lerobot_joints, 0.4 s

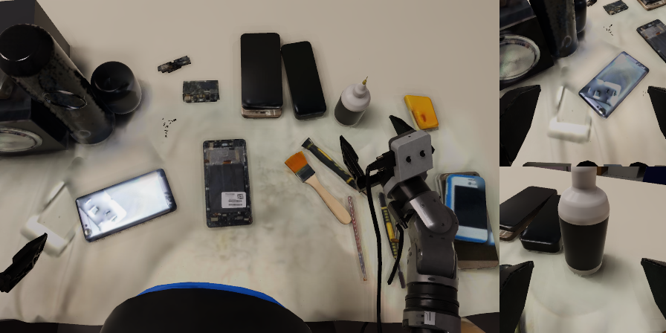R joints -16 -22 -6 15 18 2 33, 351 -177 52, 86 43 -26, 45 -89 -1, 82. L joints 17 41 73 -49 -13 75 -81, 160 277 173, 74 -30 -59, -37 -93 2, 82. Camera 105 -10 703, 27 2 -96, 7 -100 0
{"right_j1.pos": -15.6, "right_j2.pos": -22.0, "right_j3.pos": -5.5, "right_j4.pos": 14.8, "right_j5.pos": 17.6, "right_j6.pos": 2.5, "right_j7.pos": 32.7, "right_grip.pos": 100, "left_j1.pos": 17.4, "left_j2.pos": 41.2, "left_j3.pos": 73.4, "left_j4.pos": -48.9, "left_j5.pos": -12.6, "left_j6.pos": 74.6, "left_j7.pos": -81.3, "left_grip.pos": 100}

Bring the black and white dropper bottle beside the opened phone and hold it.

{"right_j1.pos": -20.3, "right_j2.pos": -20.8, "right_j3.pos": -4.5, "right_j4.pos": 19.1, "right_j5.pos": 16.2, "right_j6.pos": 2.3, "right_j7.pos": 31.7, "right_grip.pos": 93, "left_j1.pos": 17.1, "left_j2.pos": 38.7, "left_j3.pos": 72.6, "left_j4.pos": -52.1, "left_j5.pos": -13.6, "left_j6.pos": 73.4, "left_j7.pos": -82.1, "left_grip.pos": 94}
